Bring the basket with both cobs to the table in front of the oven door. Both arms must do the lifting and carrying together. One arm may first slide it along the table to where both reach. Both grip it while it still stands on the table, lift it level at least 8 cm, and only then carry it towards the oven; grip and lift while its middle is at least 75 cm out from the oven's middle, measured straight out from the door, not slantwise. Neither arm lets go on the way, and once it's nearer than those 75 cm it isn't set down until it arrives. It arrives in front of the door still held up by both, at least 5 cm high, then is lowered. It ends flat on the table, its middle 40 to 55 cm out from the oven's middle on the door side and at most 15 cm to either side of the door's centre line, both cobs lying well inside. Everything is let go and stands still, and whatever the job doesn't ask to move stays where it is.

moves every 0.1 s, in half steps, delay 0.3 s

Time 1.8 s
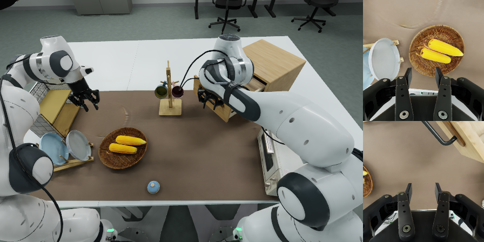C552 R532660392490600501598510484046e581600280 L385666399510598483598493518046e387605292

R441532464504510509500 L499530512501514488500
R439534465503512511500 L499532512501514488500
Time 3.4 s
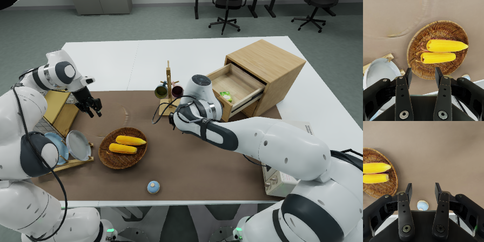C552 R494683376473596507591528469046e579600274 L382684403521595475597476492046e384608303

R440540476501512511500 L495534511502516486500
R435542478501512513500 L494536513502518486500
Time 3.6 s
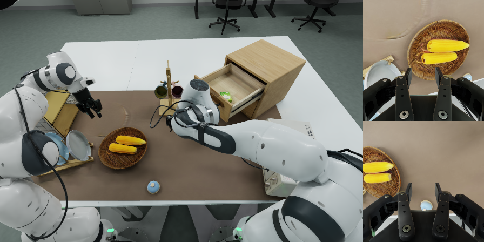C552 R490686374471595508590530468046e578600274 L382687404522594474596474489046e384609304

R426548476500514515500 L494540513502520484500
R441540480499512512500 L496532514503514488500
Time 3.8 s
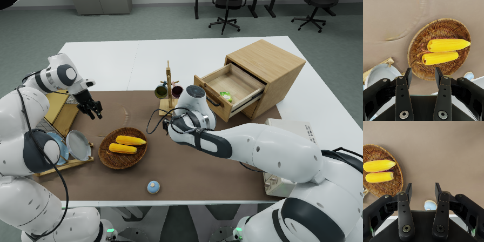C552 R486689372469595509588532466046e578600274 L381690404523593473595472485046e383610306

R439542479499512512500 L496532515504514486500
R435544478501512513500 L496534515502516486500
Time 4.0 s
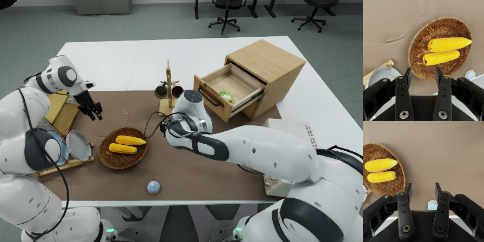C552 R481692371467594511587535464046e577600275 L381692404525593471593469482046e383610307

R426550476500514515500 L494540515502520484500
R440540478501512511500 L496532515502516486500
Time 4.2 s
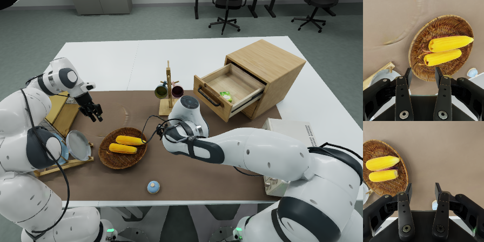C552 R477695369465593511585537462046e575600277 L380695404526592470592467478046e382611309

R439544479499512512500 L495534517502516486500
R435544480501512513500 L495536517502518486500
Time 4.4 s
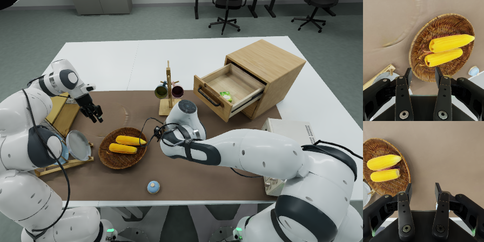C552 R472698367463592513583539460046e574601278 L380698404527591468590465475046e381612310

R427550480500514515500 L493542517502520484500
R441542482499512512500 L496532515502516486500
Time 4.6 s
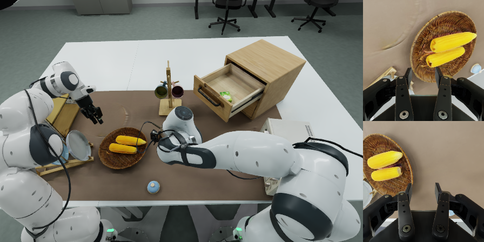C552 R468702365461591514581541459046e572601280 L379701404528590467588462472046e381613312

R438546483499512512500 L498538514502518486500
R440544486501512511500 L498538514502518486500
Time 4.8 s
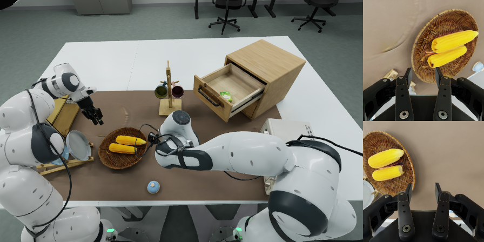C552 R463705364459590515579543457046e570602283 L378704404529589465586460468046e380614314

R443540489501510511500 L501536513502518486500
R445538489502510509500 L501536513502518486500
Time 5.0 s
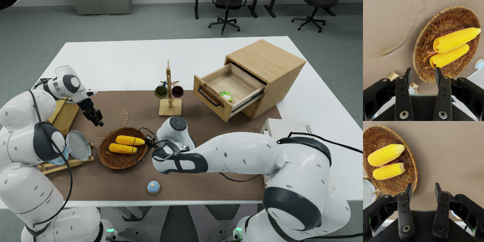C552 R459709362457589516577546455046e567602285 L378707405530588464584457465046e379616316

R450534493500508508500 L503534513502516486500
R457528499500508508500 L503528511501514488500
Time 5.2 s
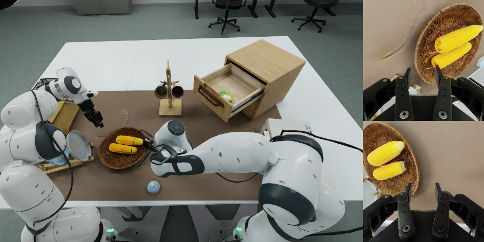C552 R455712361455588517575547453046e565603288 L377710405530587462581455462046e379617318

R460522502500506506500 L505524512501512488500
R463516507 L506520510503510488500
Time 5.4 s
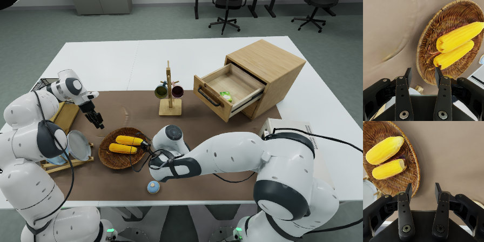C552 R452715359454587518573549452046e563604290 L377713405531586460578453459046e378618320

R467512508 L506516510503510490500
R473506509 L506510510502508492500
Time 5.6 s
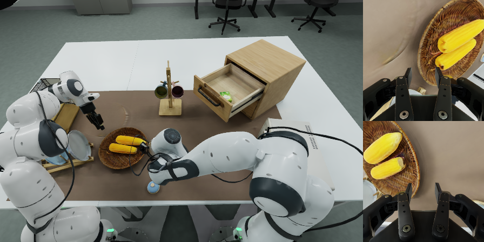C552 R449718358453586519572550451046e561605292 L377716405531586459576451457046e378619322

R476506512 L508510510502508492500
R476506512 L508512508502508492500
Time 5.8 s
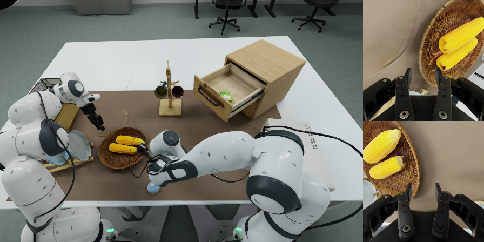C552 R448719358452586519571550451046e560606293 L377718405532585458574450455046e377620323

R478504513 L506510508502506492500
R478504513 L506510508502506492500
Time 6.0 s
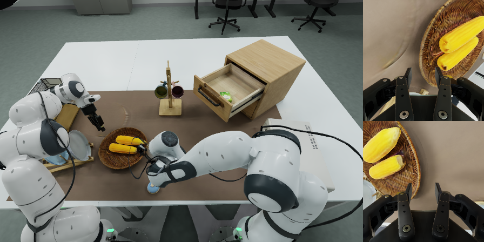C552 R446720357452586519571550451046e559607294 L377719405532585457573449454046e377621323

R480504513 L506510508502506492500
R482502512 L506506508503504495500
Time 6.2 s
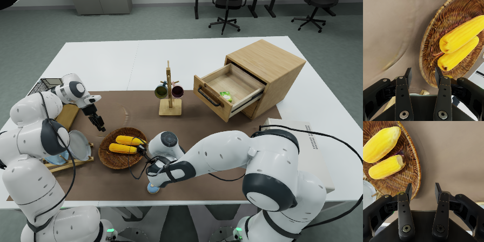C552 R446721358452586519571550451046e558607295 L377720404532584457572449453046e377621324

R485500510 L506502508503502495500
R487498511 L506500510503502495500
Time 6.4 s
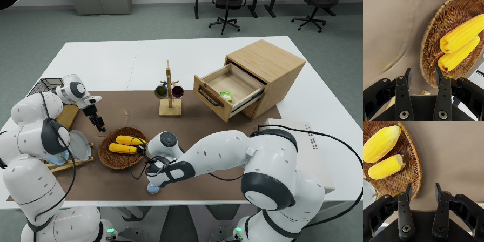C552 R445721358452586519571550451046e557608296 L377721404532584456571448453046e377622324

R487496509 L504498509503502495500
R487496509 L506498510503502495500
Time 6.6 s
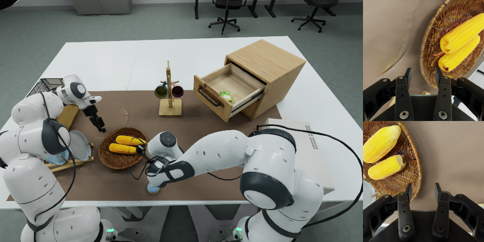C552 R445722358452586519571550450046e557608296 L377721404533584456571447452046e377622325

R490496508 L506498510
R492498506 L504500509
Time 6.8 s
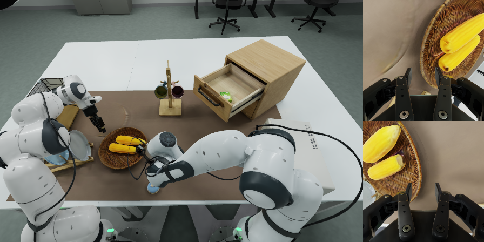C552 R444722358452586519571550450046e557608296 L377722404533584456570447452046e377622325

R497500503 L502500507
L501502504
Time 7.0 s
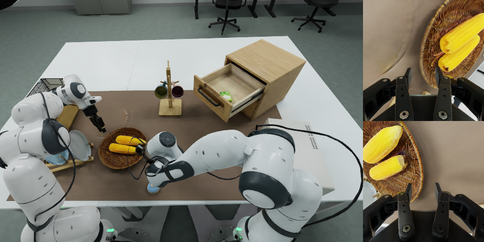C552 R444721359452585519570551450046e556608296 L378721404533584456570447452046e377622325

hold
hold
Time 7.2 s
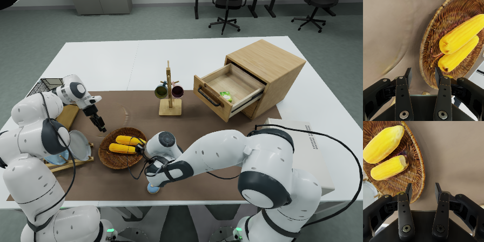C552 R443721359452585520570551450046e556608297 L378721405534583457569447451046e377622325

hold
hold
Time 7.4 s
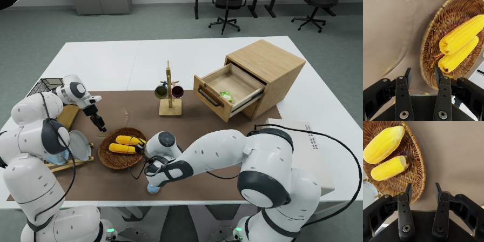C552 R443721359452585520570551450046e556609297 L378721405534583457569446451046e376622325

hold
R495512505 L505512495
R487524509 L513524491
R480538513 L519538484
R475546516 L525544478
R475542516 L523540475
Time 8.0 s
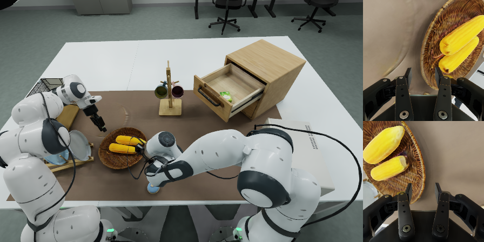C552 R443722359452585520570551450046e556609297 L378722406534584457569447451046e376623325

R475538516 L521534475
R477530515 L516528477
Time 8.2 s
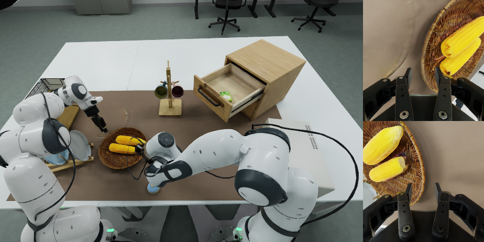C552 R442724360452585520570551450046e554610298 L379724406534584457569446451046e376623326

R482524514 L514522479
R487516511 L512516480
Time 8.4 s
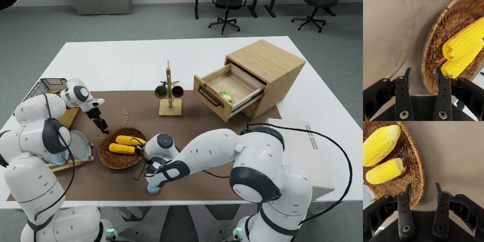C552 R441728361452585520570551450046e552612301 L381728405535583457568446451046e377623326

R487512509 L511514482
R488512507 L513514483
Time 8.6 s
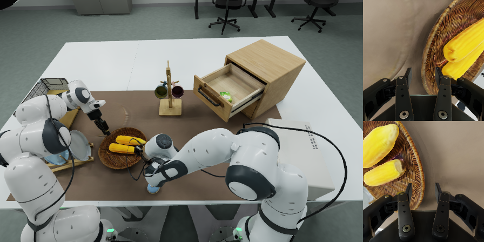C552 R439730362452585520570551450046e550613302 L382730404535583457568446451046e377623326

R490512508 L511512482
R490512506 L511512482
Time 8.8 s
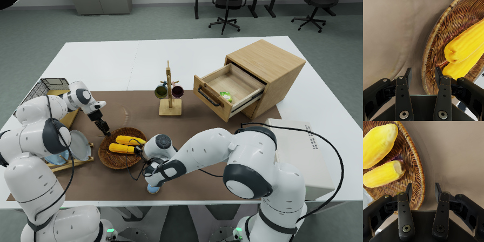C552 R438731362452585520570551450046e549614303 L382731403535583457568446451046e377623326

R490514508 L511512482
R492510506 L510508484
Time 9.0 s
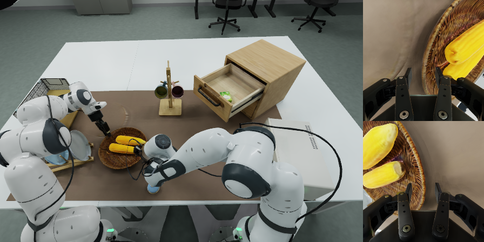C552 R438732363452585520570551450046e548615304 L383732403535583457568446451046e377623326

R495506505 L509506484
R497502503 L506502485
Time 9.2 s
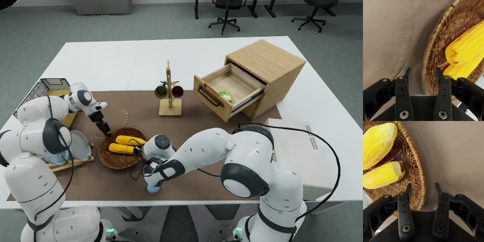C552 R437733363452585520570551450046e548615304 L383733403535583457568446451046e377623326

R497500503 L506502487
L506500487
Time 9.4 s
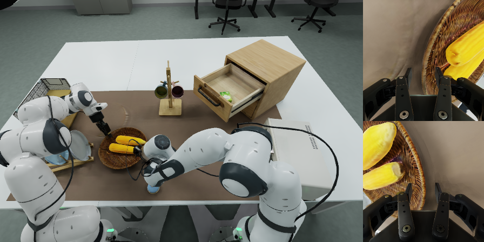C552 R437734363452585520570551450046e547616305 L383733403535583457568446451046e377623326

L506500487
L506498487
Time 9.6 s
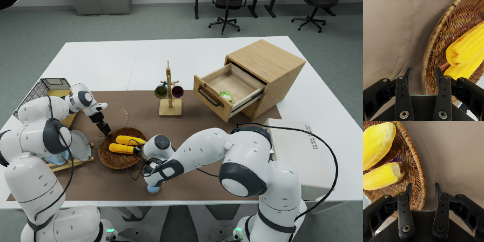C552 R437734363452585520570551450046e547616305 L384734402535583457568446451046e377623326

L503496490
L500494492
L497494495
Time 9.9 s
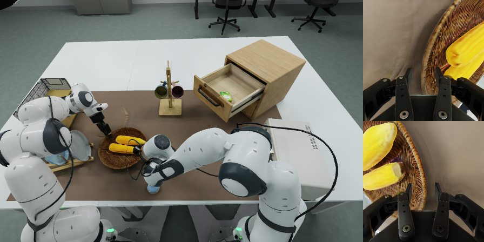C552 R437734364452585520570551450046e547616305 L384734402535583457568446451046e377623326

L497496497
hold
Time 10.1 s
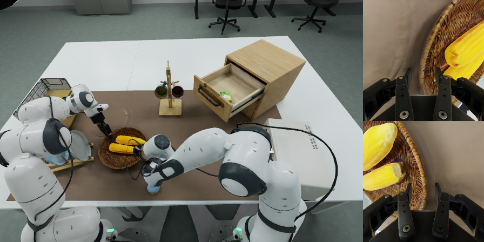C552 R437734364452585520570551450046e547616305 L385734401534583457568446451046e378623325

hold
L499504502
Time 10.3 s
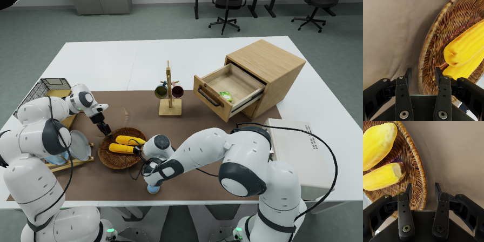C552 R437734364452585520570551450046e547616305 L385734401534583457569446451046e378622325

L501504502
hold
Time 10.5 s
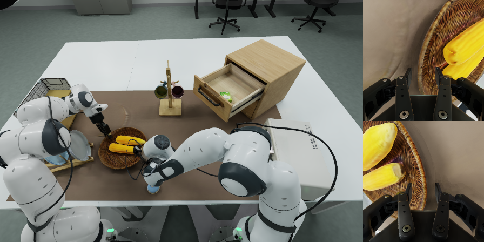C552 R437734364452585520570551450046e547616305 L384733400534584457569447451046e378622324

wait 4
R500500500500500500460 L499502502500500500460
R500500500500500500460 L499502502500500500460
R500500500500500500460 L499502502500500500460
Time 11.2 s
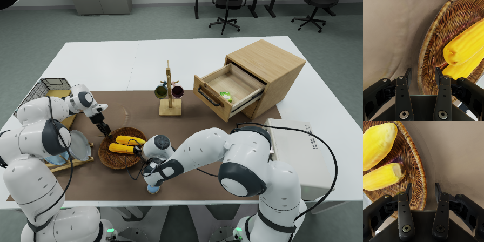C552 R437734364452585520570551450046e547616305 L384733400534584457569447451046e378622324

R500500500500500500472 L499502502500500500472
R498498501500500500488 L503500497498500499488
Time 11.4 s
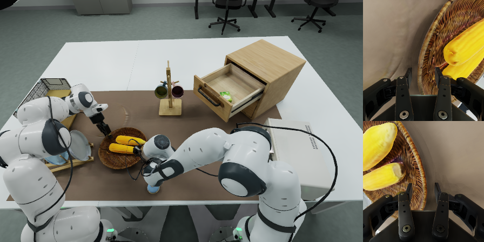C552 R437734364452585520570551450036e547616305 L384733400534584457569447451037e378622324

R498496501500500500491 L508496494496502499491
R498496501500500500491 L508496494496502499491
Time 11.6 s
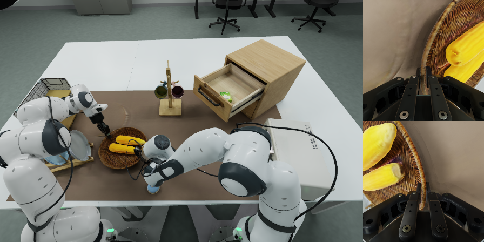C552 R437734364452585519570551450011e547616305 L384734401534584458569448451011e378622324

R498496501500500500492 L508496494496502499491
R498496501 L508496494
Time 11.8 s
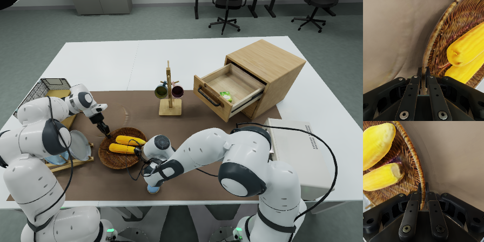C552 R437734363452585520570551450009e547616305 L383734402534584458570448451009e378622325

R498496501 L508496494
R498496501 L508496494
R498496501 L508496494
R498496501 L508496494
R498496501 L508496494
R498496501 L508496494
R498496501 L508496494
R498496501 L508496494
R498496501 L508496494
R498496501 L508496494
R498496501 L508496494
R498496501 L508496494
R498496501 L508496494
R498496501 L508496494
R498496501 L508496494
R498496501 L508496494
R499486502 L503486497498500499491
R500478500 L500478500
R500450500 L500450500
R500426500 L500424500
R501400498 L501398498
R503382497 L500382494
R503378495 L500378492
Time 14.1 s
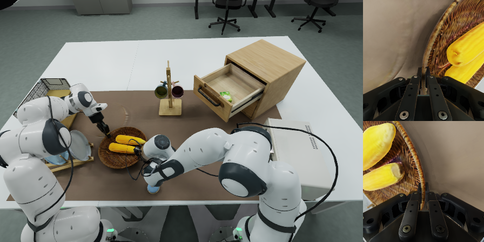C552 R437733364451585520570552450009e547616304 L383732402534584458569447451009e378622324

R503384495 L501384490
R503406495 L501406490
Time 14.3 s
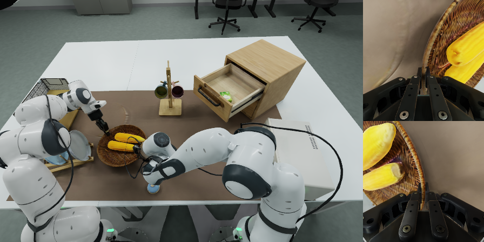C552 R436727364451585521569552450009e549614302 L383727403534584458569447450009e378621323

R503428495 L501428490
R505456497 L500456492
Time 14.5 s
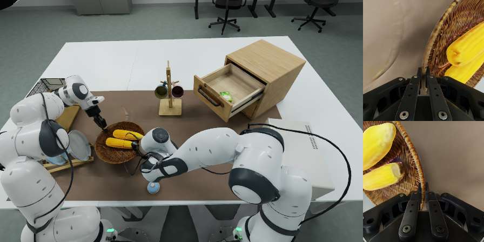C552 R436718364451585521569552450009e552611299 L383718403534584458569447450009e379619321

R504474499 L500474492
R504486499 L500486494
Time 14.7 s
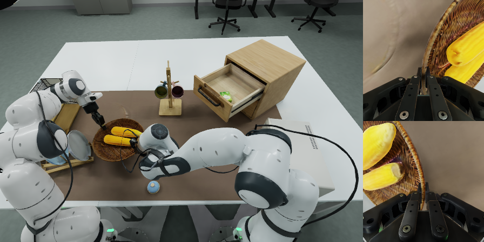C552 R436712364451585521569552450009e555609296 L383712403534584458569447450009e379618320

R504488499 L500488494
R504488499 L500488494
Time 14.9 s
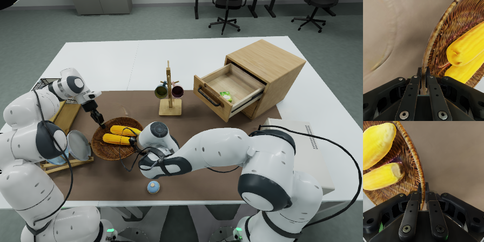C552 R436709364451585521569552450009e556608295 L383709403534584458568447450009e379617319

R504488499 L500488494
R502490501 L500488494
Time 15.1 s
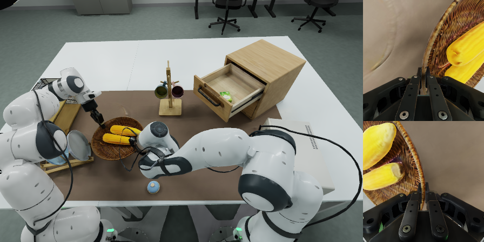C552 R436709364451585521569552450009e556608295 L383709402534584458568447450009e379617319

R502494501 L499490496
L499492496
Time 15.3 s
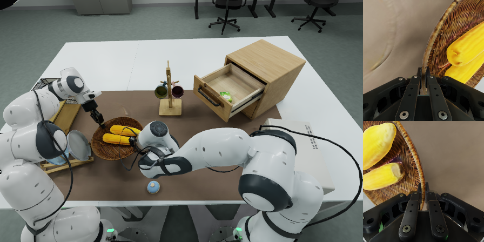C552 R436708364452585520570551450009e556608295 L383709402534584457569447450009e379617319

L499496498
R500504500
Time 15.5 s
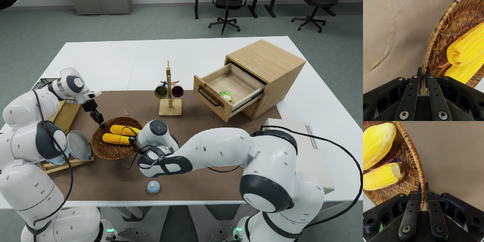C552 R437707364452585520570551450009e557608294 L384708402534584457569447451009e379617319

R499506498
R499506498
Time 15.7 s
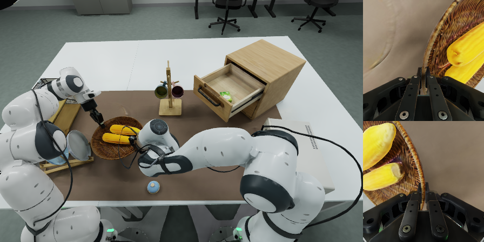C552 R437707364452585520570551450009e557607294 L383707402534584458569447451009e379617318

R499506498
R499506498
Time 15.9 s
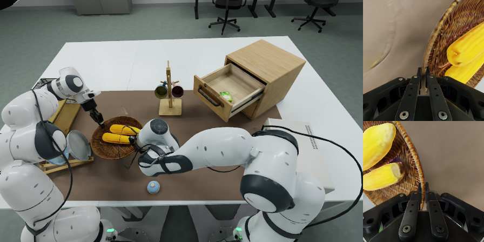C552 R437707364452585520570551450009e557607294 L383707402534584458569447451009e379617318

R499506498
R499506498
R515506500 L515502498502500501491
R531506500 L528502497
R561504504500496500492 L555500496502496501491
R585502506 L580498495
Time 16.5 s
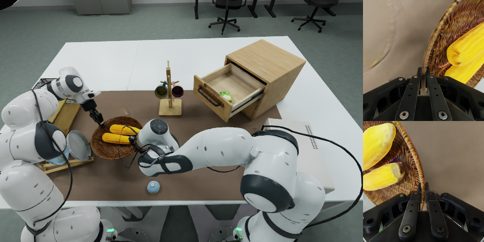C552 R437707364452585520570551450009e557607294 L383707402534584457570447452009e379617318

R594500507502494499492 L586496494504496499491
R602498505504494499492 L597496495505494497491
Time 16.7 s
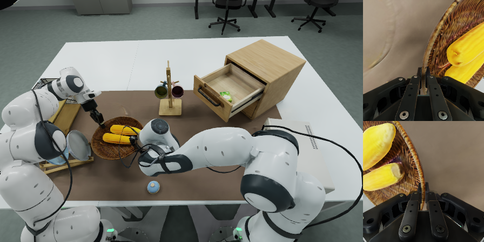C552 R438707364451585519570551450009e558607294 L384708402534584457570447452009e379617318

R607496504504494499492 L600496492503494497491
R611496503502494499492 L604496491503494497491
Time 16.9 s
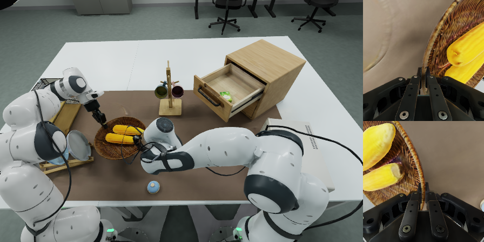C552 R443708365451585517571551450009e560606293 L389708402534584457571448453009e380616317

R585494500503496497492 L581498491503496497491
R587494501503496497492 L583498491503496497491
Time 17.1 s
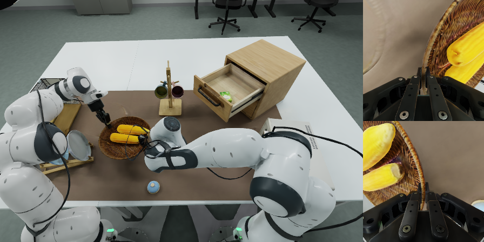C552 R449708365450585517571551452009e563605291 L394708402534584458572448454009e382615316

R591494502502494499492 L586498490503494497491
R604496505502494499492 L597498493503494497491
